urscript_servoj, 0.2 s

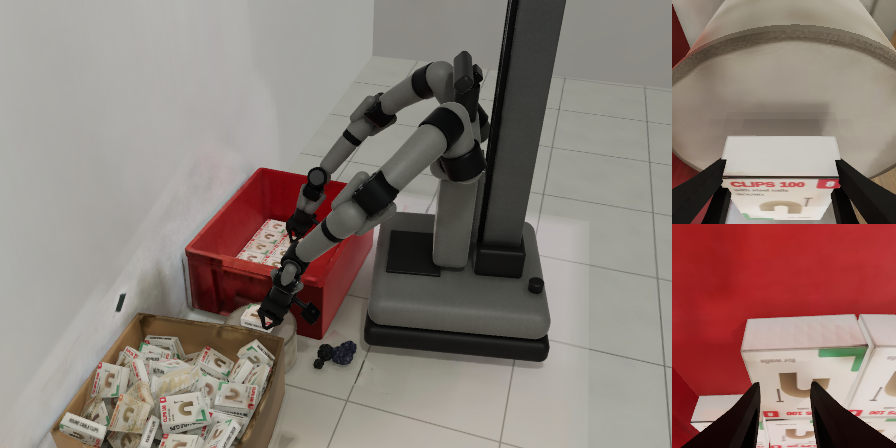R joints -50 26 -88 -54 -62 -14 -29, 474 -224 43, 29 -10 -95, 28 96 -1, 32. L joints -66 44 -100 -71 -81 -19 -5, 442 278 141, 35 -9 -93, 20 98 -2, 57. Camera 93 1577 1354, 11 -82 -56, -99 -13 0
servoj([-0.8754, 0.4613, -1.5296, -0.9463, -1.0766, -0.2401, -0.5037]) # right
rq_move(165) # right
servoj([-1.1505, 0.7753, -1.7482, -1.2444, -1.4130, -0.3268, -0.0843]) # left
rq_move(94) # left

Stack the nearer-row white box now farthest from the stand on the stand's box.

servoj([-0.8553, 0.4538, -1.5316, -0.9321, -1.1034, -0.2400, -0.4693]) # right
rq_move(166) # right
servoj([-1.1377, 0.7616, -1.7490, -1.2260, -1.4194, -0.3310, -0.0876]) # left
rq_move(131) # left
